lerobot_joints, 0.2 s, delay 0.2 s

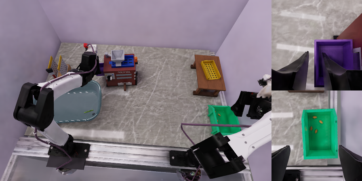R joints -61 71 77 -71 -37 -51, 191 -480 245, 70 0 -71, 0 -100 -1, 85. L joints -14 97 59 2 -19 -12, 451 238 117, 83 12 -54, 14 -99 -1, 22. Camera -104 -37 849, 49 3 -87, 7 -100 1
{"right_j1.pos": -61.3, "right_j2.pos": 70.6, "right_j3.pos": 77.1, "right_j4.pos": -71.1, "right_j5.pos": -37.5, "right_j6.pos": -51.3, "right_grip.pos": 99, "left_j1.pos": -14.4, "left_j2.pos": 96.7, "left_j3.pos": 58.8, "left_j4.pos": 1.9, "left_j5.pos": -19.2, "left_j6.pos": -12.2, "left_grip.pos": 25}

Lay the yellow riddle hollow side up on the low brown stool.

{"right_j1.pos": -61.3, "right_j2.pos": 70.6, "right_j3.pos": 77.1, "right_j4.pos": -71.1, "right_j5.pos": -37.5, "right_j6.pos": -51.3, "right_grip.pos": 100, "left_j1.pos": -16.3, "left_j2.pos": 89.2, "left_j3.pos": 61.0, "left_j4.pos": -7.5, "left_j5.pos": -20.9, "left_j6.pos": -13.3, "left_grip.pos": 26}
